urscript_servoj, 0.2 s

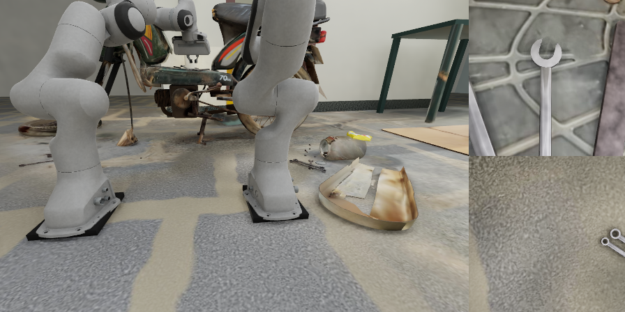R joints -10 -38 -4 -162 -2 124 52, 317 -375 294, 2 1 -100, -33 -94 -2, 28. L joints -18 33 -14 -54 14 105 24, 700 -23 495, 32 -5 -95, -16 -99 0, 16. Camera -646 -98 403, 93 -11 -35, -12 -99 0
servoj([-0.1808, -0.6672, -0.0615, -2.8255, -0.0262, 2.1724, 0.9034]) # right
rq_move(164) # right
servoj([-0.3169, 0.5843, -0.2365, -0.9492, 0.2498, 1.8342, 0.4219]) # left
rq_move(204) # left

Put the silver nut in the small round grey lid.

servoj([-0.3848, -0.6111, -0.0547, -2.8795, -0.0748, 2.3351, 1.1702]) # right
rq_move(158) # right
servoj([-0.2607, 0.3028, -0.2622, -1.2755, 0.2008, 1.8788, 0.4148]) # left
rq_move(196) # left
